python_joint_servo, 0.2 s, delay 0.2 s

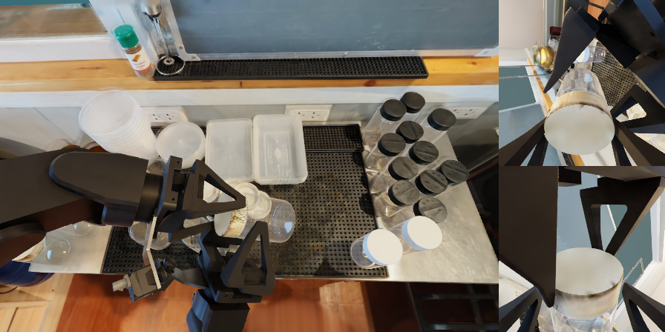R joints -16 3 25 -91 69 -31 34, 505 -146 244, 83 -29 48, -56 -46 69, 81. L joints 76 -12 -71 75 -28 -42 33, 510 -121 259, 1 -86 -51, -15 51 -85, 59. Camera 416 -168 576, 45 5 -89, 3 -100 -4
right.servo_j([-0.274, 0.055, 0.435, -1.595, 1.207, -0.536, 0.594])
right.gripper.move(0.081)
left.servo_j([1.331, -0.217, -1.238, 1.316, -0.488, -0.735, 0.580])
left.gripper.move(0.059)

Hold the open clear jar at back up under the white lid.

right.servo_j([-0.168, 0.031, 0.453, -1.631, 1.280, -0.588, 0.619])
right.gripper.move(0.082)
left.servo_j([1.388, -0.301, -1.222, 1.398, -0.407, -0.872, 0.537])
left.gripper.move(0.046)
